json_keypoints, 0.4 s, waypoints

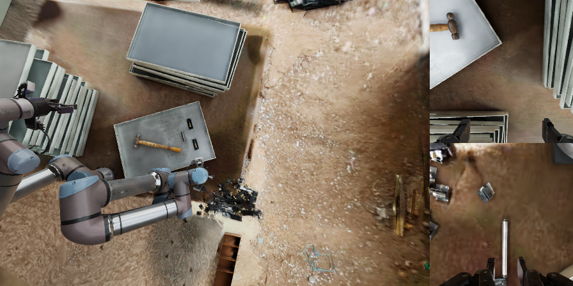R 222 -396 57, 0 0 -100, 4 100 0, 32. L 376 295 410, 45 -1 -89, 2 100 0, 88. Camera 283 -453 1211, 13 4 -99, 28 -96 0
{"right": {"points": [221.8, -396.0, 176.5, 221.1, -422.0, 56.6, 223.2, -370.4, 56.5]}, "left": {"points": [321.9, 295.7, 517.5, 377.2, 348.6, 410.5, 375.1, 241.1, 410.4]}}

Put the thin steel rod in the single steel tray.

{"right": {"points": [208.3, -397.0, 152.2, 207.5, -420.0, 32.2, 209.7, -374.2, 32.2]}}
